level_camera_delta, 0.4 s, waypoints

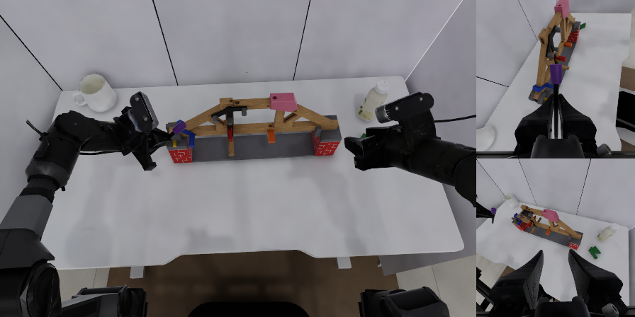R 219 489 280, -39 67 63, 89 10 45, 43. L -178 596 346, 54 75 39, 41 16 -90, 8. Camera 834, -2 90 44, 100 2 0

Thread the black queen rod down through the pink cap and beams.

R436431513516466510499 L590423494516514467492
